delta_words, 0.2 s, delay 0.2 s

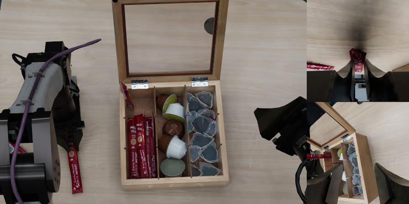R 232 877 266, -22 48 85, 77 62 -15, 55. L -187 1047 250, 5 96 -27, 99 -1 17, 16. Camera 1058, 0 95 32, 100 0 0

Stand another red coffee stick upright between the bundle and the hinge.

R right 0 open 1 L right 11 up 80 away 7 tipaway 8 cw 1 tipleft 1 close 4
